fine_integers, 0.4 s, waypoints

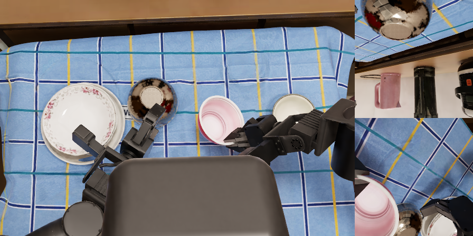R 267 -116 96, 7 60 -80, 84 40 37, 6. L 328 48 113, 81 -51 -28, 22 -18 96, 105. Camera 102 12 1084, 22 0 -98, -1 -100 0
26714,-11569,9624,-13438,-24159,-8576,552,32783,4778,11256,16976,9010,7133,10499

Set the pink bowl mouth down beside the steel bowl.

29226,-10173,12640,-14637,-19306,-11383,0,34332,1212,13698,15662,6371,7357,10622
